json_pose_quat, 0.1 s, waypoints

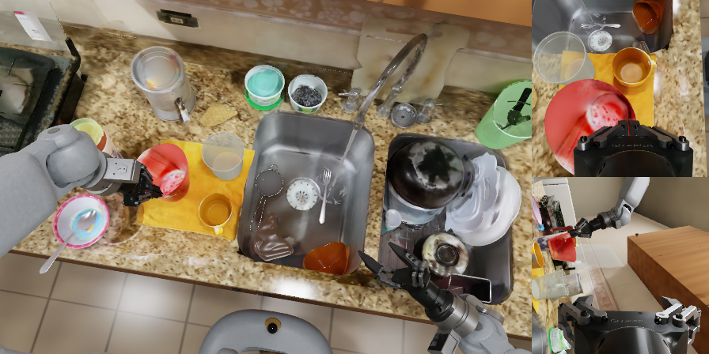R 319 -156 493, 45 85 28, 6 -34 94, 101. L 385 320 391, 13 -27 -95, -99 -7 -12, 3. Camera 162 33 1265, 33 5 -94, 16 -99 0
{"right": {"position": [0.319, -0.156, 0.493], "rotation": [0.111, 0.207, 0.564, 0.791], "gripper": 0.101}, "left": {"position": [0.385, 0.320, 0.391], "rotation": [0.054, 0.716, -0.682, 0.143], "gripper": 0.003}}

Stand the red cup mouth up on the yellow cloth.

{"right": {"position": [0.319, -0.156, 0.492], "rotation": [0.112, 0.208, 0.565, 0.791], "gripper": 0.102}, "left": {"position": [0.393, 0.350, 0.339], "rotation": [-0.059, 0.620, -0.778, 0.082], "gripper": 0.000}}
